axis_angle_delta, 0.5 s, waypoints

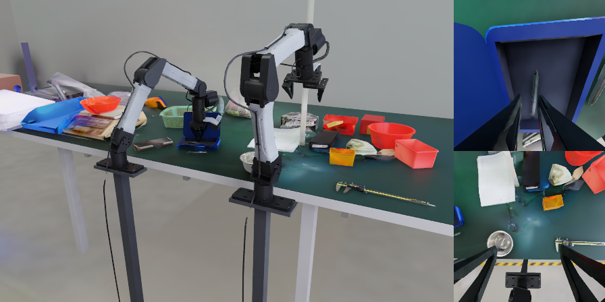R 273 -352 299, 45 3 -90, 2 -100 -2, 98. L 373 161 35, 2 0 -100, -96 -29 -2, 28. Camera -938 -675 559, 83 44 -36, 46 -89 -1

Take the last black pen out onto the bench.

right position: 0.0 0.0 0.0; rotation: -0.03 -0.98 0.19 0.1
left position: -1.0 0.4 -2.0; rotation: 0.25 0.85 0.47 2.2; gripper: 2.8
